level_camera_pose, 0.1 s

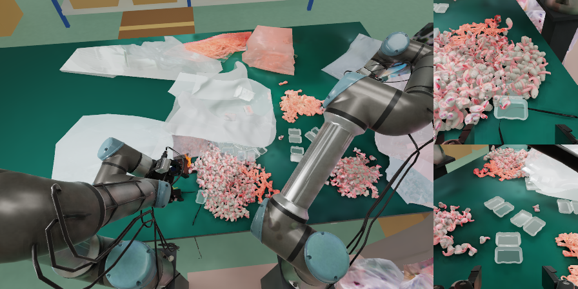R 500 828 724, -59 68 -45, -60 0 80, 68. L -131 868 382, 66 75 -10, -15 0 -99, 87. Camera 934, -1 83 55, 100 2 0
R625707431441568455440500580068 L467717345566575490485500401087

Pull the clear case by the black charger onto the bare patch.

L468719345566575489484500401070
